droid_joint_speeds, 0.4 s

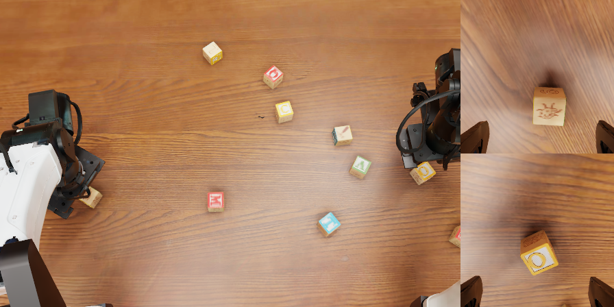R joints -7 101 68 -58 5 -11, 305 -306 79, 0 -10 -100, 8 -99 10, 71. L joints 11 88 53 -51 -9 -51, 257 325 78, 5 16 -99, 88 -47 -3, 71. Camera 12 33 907, 35 2 -94, -1 -100 -2

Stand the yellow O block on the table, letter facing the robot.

[0.03, 0.19, 0.27, -0.27, 0.01, -0.67, 0.28, 0.30, 0.43, 0.49, -0.45, 0.38, 0.31, 0.27]
